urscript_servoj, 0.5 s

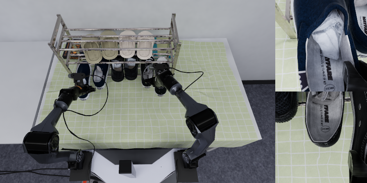R joints 25 100 -78 -7 48 32, 393 -136 159, 39 9 -92, -2 -99 -11, 5. L joints -5 82 -50 -4 24 1, 374 268 150, 60 -7 -79, -5 -100 5, 11. Camera -116 -35 1015, 47 1 -88, -1 -100 -1
servoj([0.4401, 1.7431, -1.3585, -0.1196, 0.8392, 0.5564]) # right
rq_move(243) # right
servoj([-0.0920, 1.4372, -0.8795, -0.0737, 0.4103, 0.0200]) # left
rq_move(228) # left

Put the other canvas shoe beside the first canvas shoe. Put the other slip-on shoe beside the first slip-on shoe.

servoj([0.3203, 1.9822, -1.6255, -0.0068, 0.8558, 0.3346]) # right
rq_move(255) # right
servoj([-0.0320, 1.7490, -1.1782, -0.2252, 0.4082, 0.2395]) # left
rq_move(255) # left
